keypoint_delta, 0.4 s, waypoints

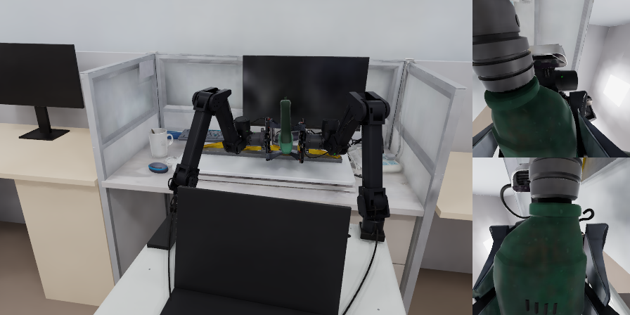R 182 463 1270, -98 2 20, -1 99 -16, 70. L 201 466 1288, 98 -7 -19, -5 -99 14, 87. Camera 593, 0 39 92, 100 -1 0

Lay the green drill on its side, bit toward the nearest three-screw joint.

R500500500499541493500459507 L501500503500506498500493501
